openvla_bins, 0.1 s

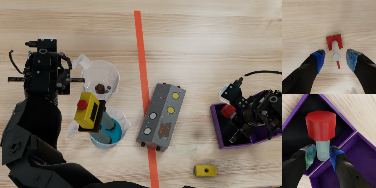R 262 68 942, -11 19 98, 65 -73 22, 20. L -229 -15 875, -20 20 96, 98 0 21, 33. Camera 865, 18 -38 -91

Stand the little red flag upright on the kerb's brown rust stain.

128 128 129 128 128 128 0 128 128 128 128 128 128 76
